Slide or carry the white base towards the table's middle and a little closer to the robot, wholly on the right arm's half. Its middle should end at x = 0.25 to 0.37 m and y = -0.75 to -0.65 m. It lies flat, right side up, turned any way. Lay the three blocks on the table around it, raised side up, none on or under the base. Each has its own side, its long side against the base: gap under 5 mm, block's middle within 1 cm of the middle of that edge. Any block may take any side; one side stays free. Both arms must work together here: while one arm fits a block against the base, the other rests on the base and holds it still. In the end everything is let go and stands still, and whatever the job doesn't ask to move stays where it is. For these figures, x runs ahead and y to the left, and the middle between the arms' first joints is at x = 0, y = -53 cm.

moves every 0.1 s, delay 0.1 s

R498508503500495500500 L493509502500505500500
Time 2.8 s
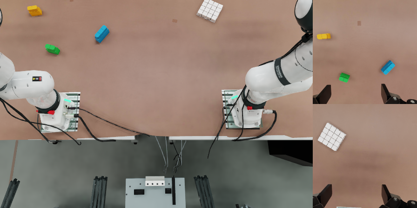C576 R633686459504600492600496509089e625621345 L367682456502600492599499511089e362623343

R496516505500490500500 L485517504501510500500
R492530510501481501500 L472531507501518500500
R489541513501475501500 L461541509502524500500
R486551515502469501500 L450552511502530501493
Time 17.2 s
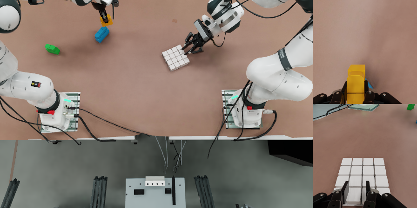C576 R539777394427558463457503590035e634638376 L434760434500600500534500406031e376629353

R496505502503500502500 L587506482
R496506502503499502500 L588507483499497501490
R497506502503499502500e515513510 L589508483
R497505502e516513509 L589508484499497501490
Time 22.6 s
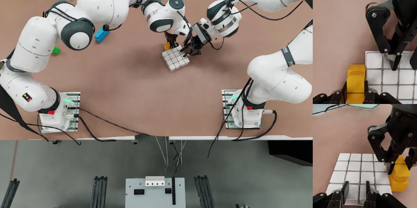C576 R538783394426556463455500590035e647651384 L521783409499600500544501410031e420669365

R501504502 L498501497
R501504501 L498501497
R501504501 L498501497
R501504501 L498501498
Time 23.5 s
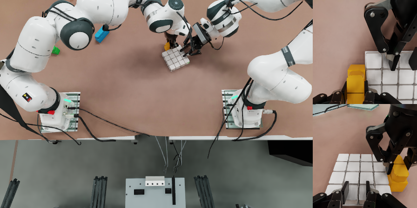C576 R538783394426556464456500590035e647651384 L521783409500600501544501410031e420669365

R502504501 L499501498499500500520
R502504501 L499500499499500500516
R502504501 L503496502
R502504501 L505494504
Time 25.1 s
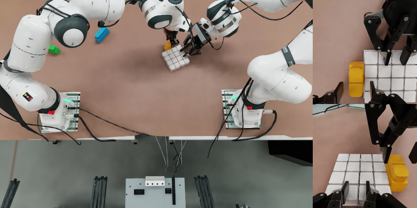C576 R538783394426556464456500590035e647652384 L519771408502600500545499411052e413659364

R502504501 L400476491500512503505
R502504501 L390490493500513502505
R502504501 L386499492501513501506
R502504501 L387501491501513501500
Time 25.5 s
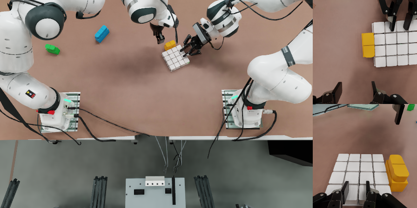C576 R538783394426556464456500590035e647652384 L498764408501600499537499407057e401644361

R502504501 L389499490501514501500
R502504501 L391496490502514501500
R502504501 L393494491502514501500
R502504501 L394494492503514500500
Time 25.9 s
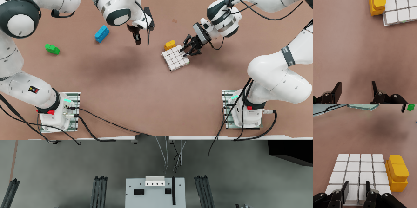C576 R538783394426556464456500590035e647652384 L465766407500600498525498403058e385631352

R502504501 L395493493503513500500
R502504501 L395493494503513500500
R502504501 L396493494503513501500
R502504501 L396493495504513501500
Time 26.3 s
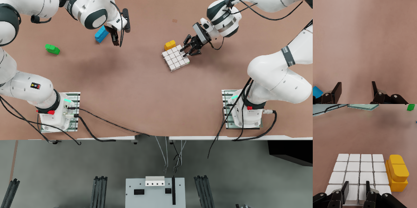C576 R538783394426556464456500590035e647652384 L437765406501600497513497401058e376624340

R502504501 L397493496504513501505
R502504501 L398493497504513500505
R502504501 L399493497504513500506
R502504501 L400493497504513500500
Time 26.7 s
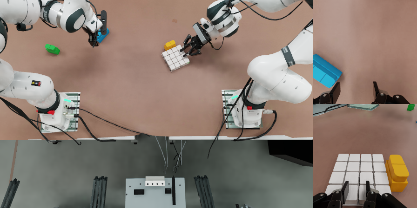C576 R538783394426556464456500590035e647652384 L408765406500600497501497400063e371620328

R502504501 L401493496503513500500
R502504501 L403493495503513500500
R502504501 L405493495503513500500
R502504501 L405494495503514500500
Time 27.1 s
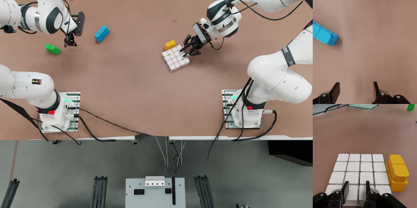C576 R538783394426556464456500590035e647652384 L380765406501600498490498400064e366619321

R502504501 L407495496503514501500
R502504501 L410497496503514501500
R502504501 L420501496502513501500
R502504501 L428505495502512501500
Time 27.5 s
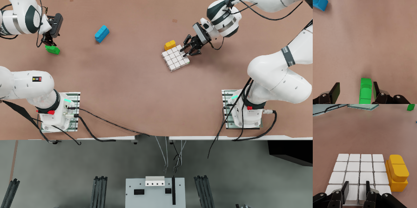C576 R538783394426556464456500590035e647652384 L353764405501600499480499402064e362619319

R502504501 L448511496501509501500
R502504501 L464516497501508501500
R502504501 L481516498500506502500
R502504501 L490513498500505502500
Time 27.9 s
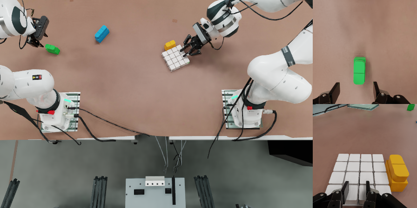C576 R538783394426556464456500590035e647652384 L341765404501600500475501403064e359619320

R502504501 L494508499500504502500
R502504501 L495504499500504501500
R502504501 L495501499500504501500
R502504501 L495501500500504501500
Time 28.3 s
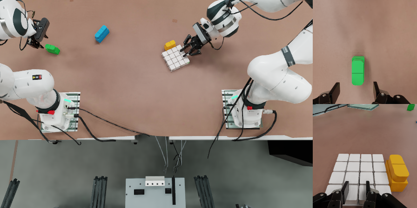C576 R538783394426556464456500590035e647652384 L340768404501600500474500404064e359619323

R502504501 L495501500500503501500
R502504501 L496501500
R502504501 L498501500
R502504501
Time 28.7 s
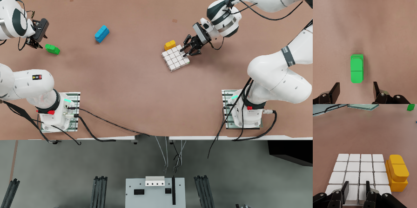C576 R538783394426556464456500590035e647652384 L338768404500600500471500404064e359619323

R502504501
R502504501 L502501500
R502504501
R502504501
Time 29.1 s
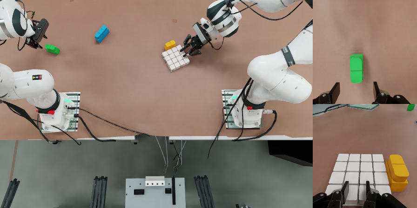C576 R538783394426556464456500590035e647652384 L339768404500600500471500404064e358619323

R502504501
R502504501
R502504501
R502504501 L502509500
R502504501 L505519500
R502504501 L507527499
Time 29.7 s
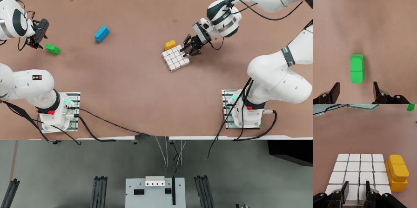C576 R538783394426556464456500590035e647652384 L339769404500600500470500404064e358619325

R502504501 L508531498
R502504501 L508529497
R502504501 L507523497
R502504501 L507517498500497499500
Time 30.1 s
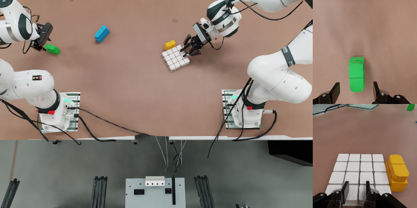C576 R538783394426556464456500590035e647652384 L340777404499600500469500405064e357620333

R502504501 L506512499500496499500
R502504501 L507510500501496499500
R502504501 L507509500501496499500
R502504501 L507509500500496499500
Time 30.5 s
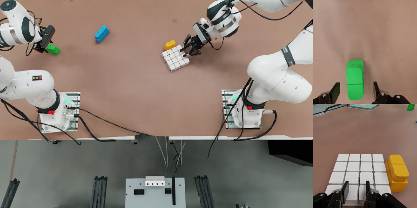C576 R538783394426556464456500590035e647652384 L340781404499600500469500405064e357622338

R502504501 L508510499500496499500
R502504501 L507508499500496499500
R502504501 L507505500500496499500
R502504501 L506502500500496499500
